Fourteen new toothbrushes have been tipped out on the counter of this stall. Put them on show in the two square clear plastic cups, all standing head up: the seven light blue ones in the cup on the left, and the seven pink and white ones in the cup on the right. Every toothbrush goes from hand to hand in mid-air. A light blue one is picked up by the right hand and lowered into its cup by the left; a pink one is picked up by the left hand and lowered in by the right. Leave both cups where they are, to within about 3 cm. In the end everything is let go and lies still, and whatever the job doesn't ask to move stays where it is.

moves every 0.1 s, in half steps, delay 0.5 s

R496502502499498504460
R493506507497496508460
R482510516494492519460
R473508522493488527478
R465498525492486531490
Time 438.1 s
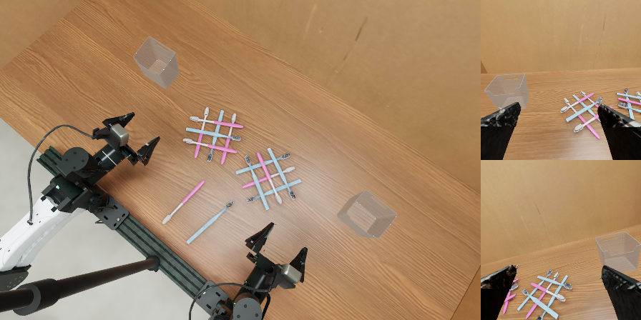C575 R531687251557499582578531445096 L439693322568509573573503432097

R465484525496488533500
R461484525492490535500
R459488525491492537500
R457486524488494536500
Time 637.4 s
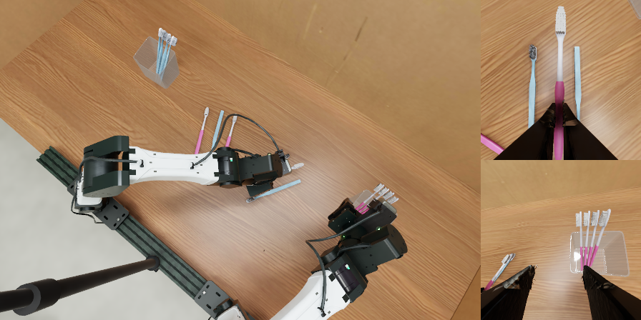C575 R571692270533569565578519440053 L522719294549587512532495405011

R431444547512494515500 L466430514488518467490
R429446547512496517500 L463438513488518469490
R429446547512496517500 L461444513488518469490
R427446548512496519500 L459444513490520467490
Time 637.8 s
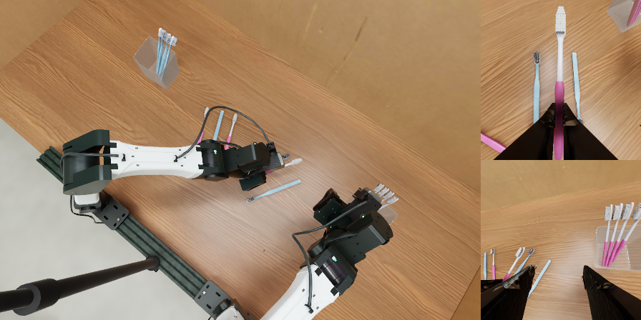C575 R560689276524570567578527443053 L519714296558581506528487405011

R427446546510494519500 L459446513490520469490
R427454548508494519500 L457448514490522469490
R428460552507494521500 L457448512490522467490
R430470549505496522500 L455452510490522467490
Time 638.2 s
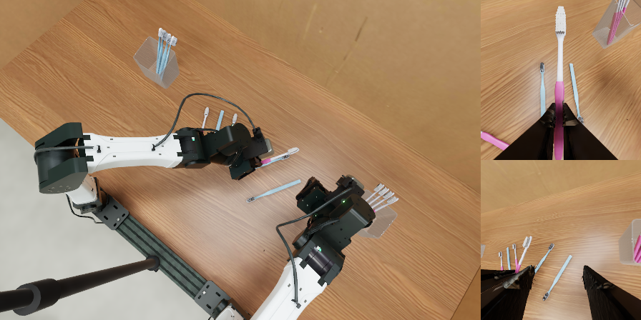C575 R548686283514571569576537447053 L515707301571570499521478405011

R430476553505496524500 L456452506490522469490
R430480555505496524500 L458454503490522471490
R431478557505496524500 L460454503492520473490
R436482565507496521500 L466452500495518480490
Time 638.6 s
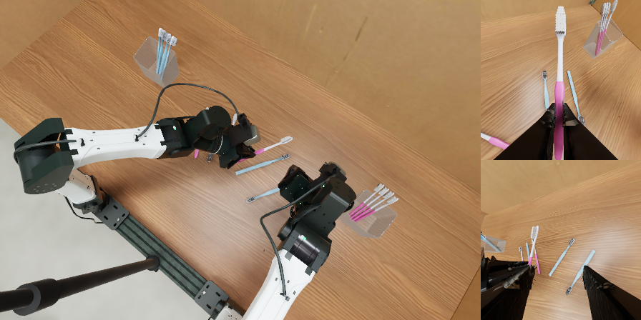C575 R537683288504570571574546451053 L511702306580559493513471405011

R438488570507496521500 L472450500498514486490
R442498570505496522500 L478446499502512488490
R457514570504498518500 L484450498505510489490
R467524573504498514500 L490454497507508489490
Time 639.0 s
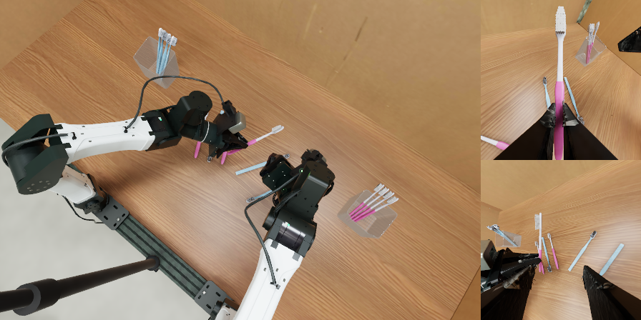C575 R523682296492569571569556454053 L505697312588545485503464407011

R478524561501500510500 L494456499507508489490
R481526557 L496456501507506489490
R485518558 L496456501507506489490
R490506546 L498454500507504489490
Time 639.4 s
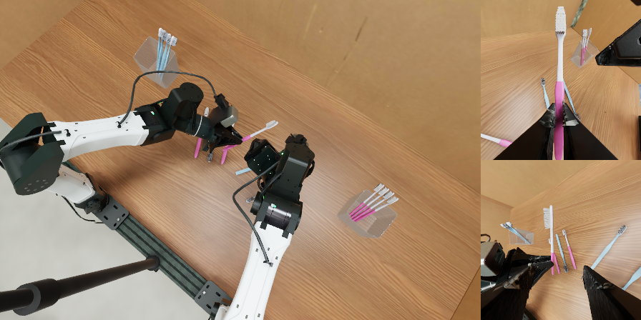C575 R514683305483567573565563457053 L502695312588543482500462408011

R496502533 L496472501503504492490
R501492526503502496500 L496484499499504494490
R501488526505500495500 L494496499498502498490
R501490524505500495500 L494504499496502499490
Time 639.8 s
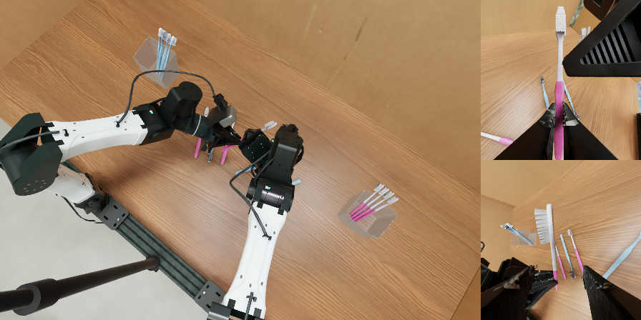C575 R510690315479565573561567458053 L502695312588543480499461408011

R501490522503500496500 L494510499494502501490
R501492520 L494516497492502503490
R501492520 L492518497492502503490
R500490518503500496500 L492510497494502501490
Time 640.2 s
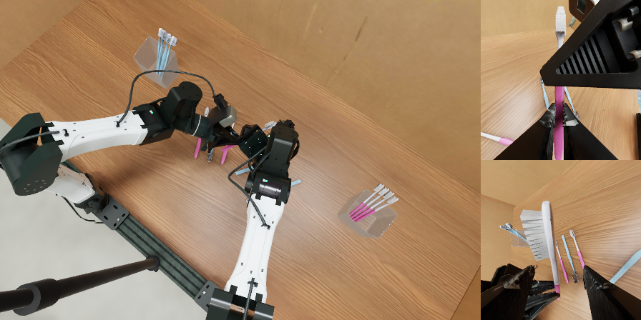C575 R509692317478565572560568457053 L502695312588543480498461408011

R502488518503500496500 L491506495494502501490
R506490515503500494500 L491504495
R507496511501500494500 L491504495
R511500509501500494500 L491504495
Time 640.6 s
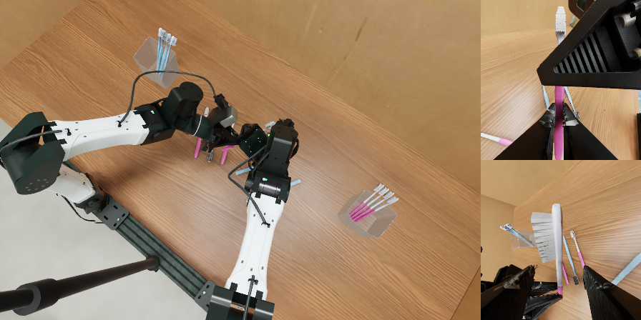C575 R509693318478565573560568458053 L502696312588544480499461408011

R511500509 L491504495
R509500509501500494500 L492504497
R507500509501500494500 L492502497
R507500509501500494500 L496500499
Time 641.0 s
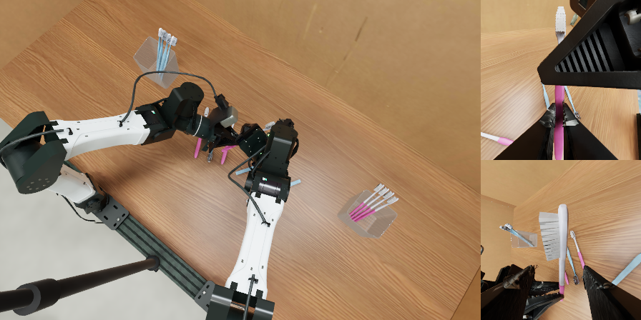C575 R508693318478565573560568458053 L502697312588544480499460408011

R509502509499500494500 L496500499
R509502509 L496500499
R507500509499500494500
R507500509501500494500
R509500509501500494500
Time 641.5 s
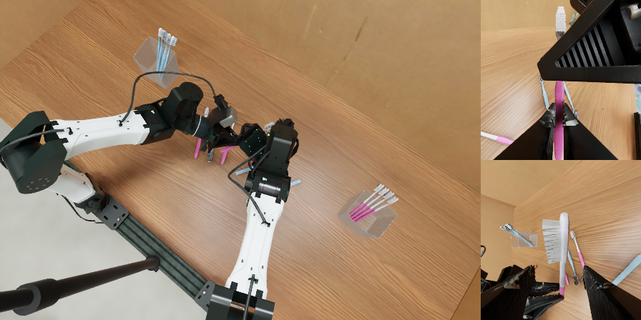C575 R509693318478565573560568458053 L502697312587544479498458409011

R509500509499500494500
R507500509
R507500509499500494500
R507500509501500494500
R509500509501500494500
R509500509
R509500509
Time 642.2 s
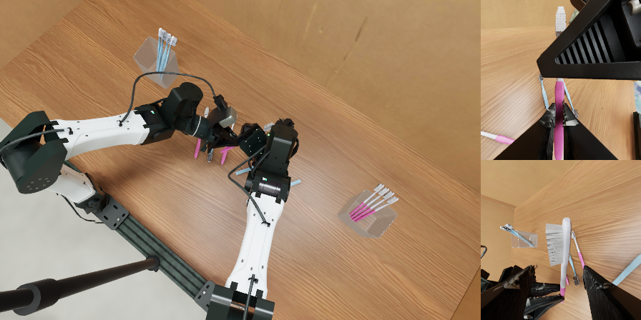C575 R509693318478565573560568458053 L501698312587544478498458409011

R507500509
R507500509
R507500509
R507500509
R507500509
R509500507
R507496507
R505492507
R503490508
R503490508
R505490505
R505490505
R503490506
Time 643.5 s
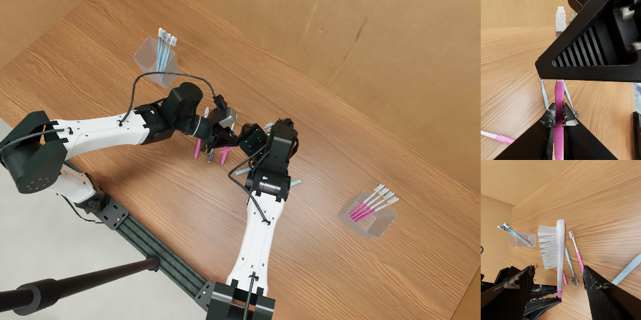C575 R509694318478565572561567458053 L501698312587544478498458409011

R503490506502500498460
R503492508502502498460
R503494506502502498468
R502498504500502500486
R502498504
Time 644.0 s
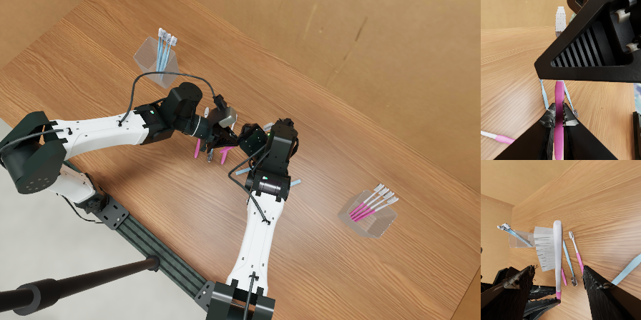C575 R509694318478566572561567458053 L501697312587543478498458409011

R501496504
R501498504
R501498506
R501498504 L500502500500500500526
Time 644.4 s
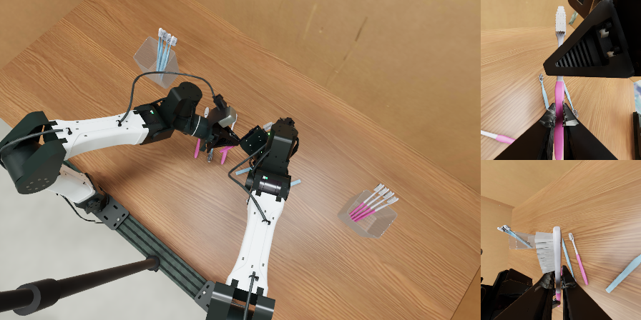C575 R510694319479565573561567458004 L501697312587543478498458409011

R501498504 L500500500500500500526
R501498504 L496498501500500500517
R501496504 L492498501
R510488499500500498497 L480490505
R519482493 L469484510
R540468483499500492497 L469482512502494504500
R559456474500504486497 L473484510503490506500
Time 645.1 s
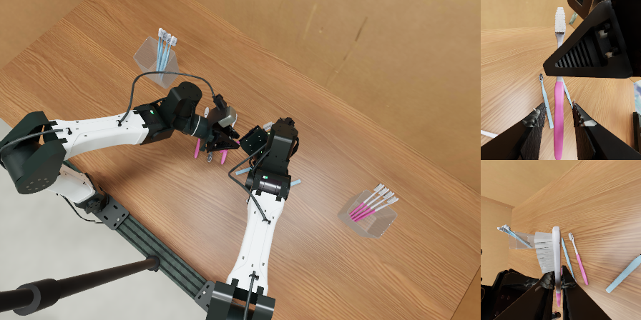C575 R509694319479565573561567457004 L501697312587543478499458409036

R560450478502504484497 L483490508505488505500
R561444474503502479497 L482500514505484509500
R564440468505502477497 L478508517502478514500
R574436460505504473497 L474508519500476516500
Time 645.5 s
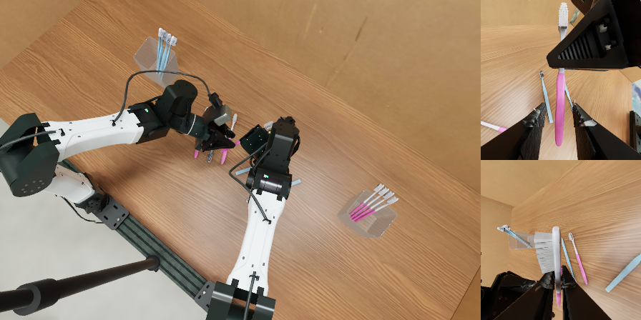C575 R511693318479567572561566456004 L497696313587545479501456410036

R553442469507502477497 L484504518502480512500
R553444469507502477497 L484508520502478514500
R558450462505502475497 L478516519502474516500
R573450454503504473497 L474518519500470518500
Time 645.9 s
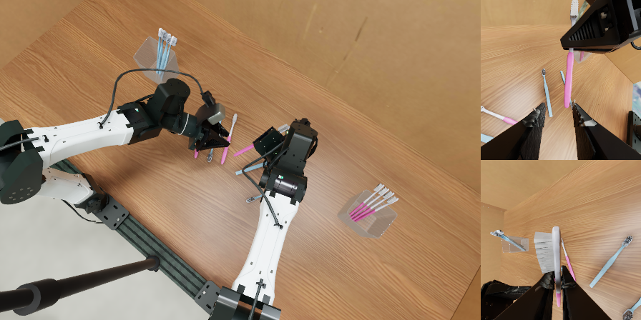C575 R522689314486571569564560452004 L493694313586549483507456410036

R554452465505504477497 L482514516502476514500
R552452463505502477497 L484518516502476516500
R557456458503502477497 L481524512500474518500
R570454451503504473497 L477528511501472520500
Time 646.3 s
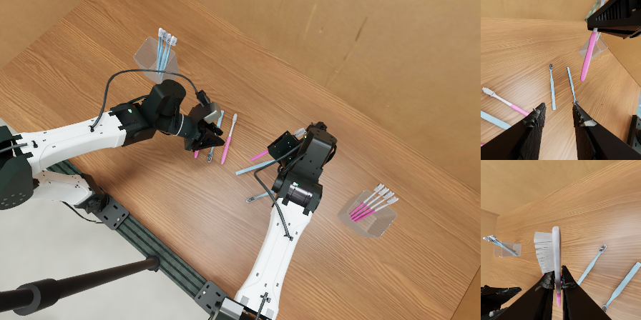C575 R532685310495572569568553450004 L489695314583555491519457412036

R550458463503502477497 L485520512502478514500
R548458462503502477497 L486522514502476514500
R555458459501502478497 L483526512500474518500
R570456449501504474497 L477530511501472520500
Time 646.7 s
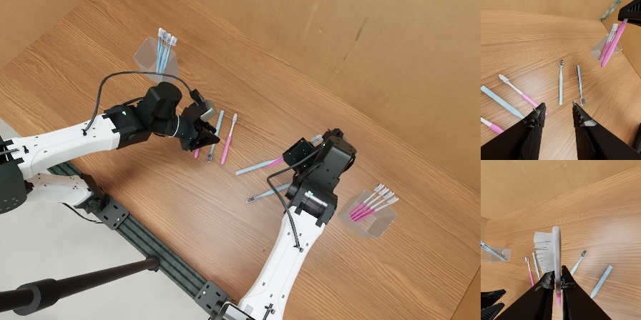C575 R542683304503573568571546447004 L485697316579561501533458415036

R550458461503502477497 L485520512502478516500
R548462462501502478497 L486520514502476516500
R555458459501502476497 L483524512502474516500
R569452453503504473497 L484526514502470518500
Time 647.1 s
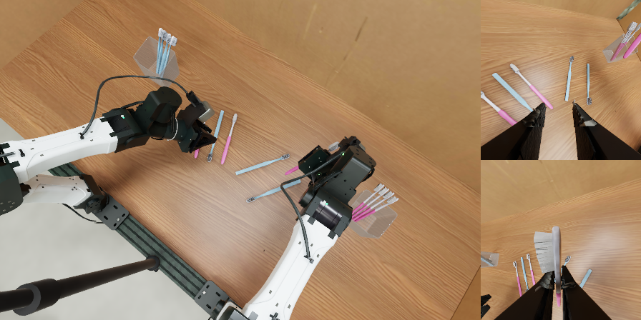C575 R551681300511573568574540445004 L483699317575566508543460419036

R550460463501502478497 L485522512502476516500
R548464466501502478497 L484524514502474516500
R558464462501502476497 L484528514502472518500
R571460455501504474497 L484534514501470522500
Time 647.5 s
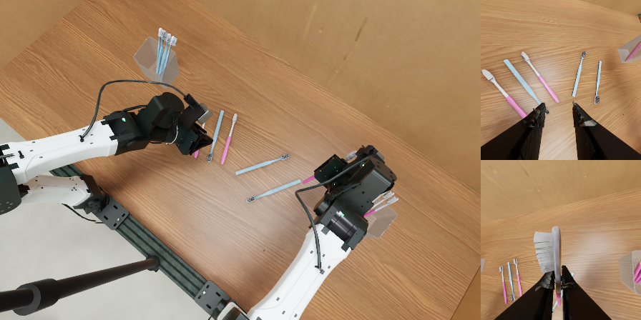C575 R561679294520572566575532443004 L480703317567573514555463425036

R550468465499502480497 L488528514502476518500
R549474470499502480497 L490530517502474518500
R558480466497502480497 L492528517504472518500
R571478457497504478497 L490534515503470520500
